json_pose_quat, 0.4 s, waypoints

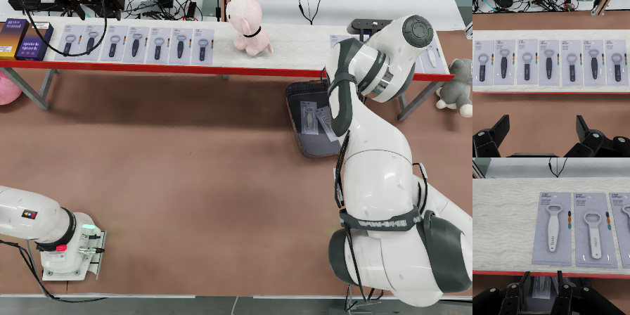R 468 -391 331, 48 2 -88, 1 -100 -1, 40. L 460 310 520, 24 0 -97, -2 -100 0, 88. Camera -165 -25 1075, 40 -2 -92, 0 -100 2
{"right": {"position": [0.468, -0.391, 0.331], "rotation": [0.008, -0.969, -0.005, -0.245], "gripper": 0.040}, "left": {"position": [0.460, 0.310, 0.520], "rotation": [0.001, 0.992, -0.009, 0.122], "gripper": 0.088}}

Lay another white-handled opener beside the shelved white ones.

{"right": {"position": [0.422, -0.411, 0.166], "rotation": [-0.047, -0.950, 0.001, -0.308]}, "left": {"position": [0.461, 0.310, 0.520], "gripper": 0.089}}
